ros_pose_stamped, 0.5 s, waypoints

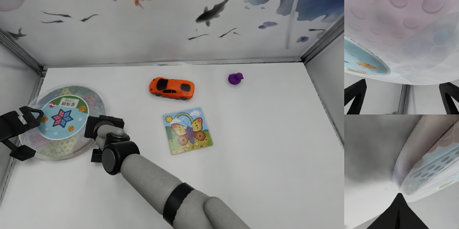R 548 217 33, 60 34 -73, 2 90 44, 0. L 552 469 53, 65 7 -76, -33 93 -19, 89. Camera 350 -4 551, 39 -2 -92, -1 -100 1
right_pose: {position: {x: 0.5483, y: 0.2172, z: 0.0335}, orientation: {x: 0.078, y: 0.926, z: 0.210, w: 0.304}}
right_gripper: {position: 0.0000}
left_pose: {position: {x: 0.5517, y: 0.4695, z: 0.0526}, orientation: {x: -0.190, y: 0.918, z: -0.032, w: 0.346}}
left_gripper: {position: 0.0894}

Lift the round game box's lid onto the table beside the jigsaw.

right_pose: {position: {x: 0.5468, y: 0.2225, z: 0.0595}, orientation: {x: 0.075, y: 0.924, z: 0.217, w: 0.305}}
left_pose: {position: {x: 0.5534, y: 0.4615, z: 0.0753}, orientation: {x: -0.186, y: 0.920, z: -0.045, w: 0.341}}
left_gripper: {position: 0.0893}
